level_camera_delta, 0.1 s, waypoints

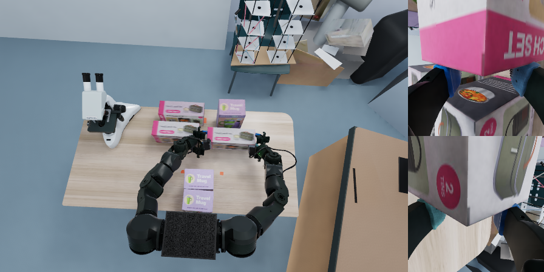R 265 1114 368, -21 61 77, 2 -78 62, 50. L 10 1118 382, 46 63 63, -4 72 -69, 50. Camera 1230, 0 94 33, 100 0 0

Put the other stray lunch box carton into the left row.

R475499463501491510499 L499496461499511491500
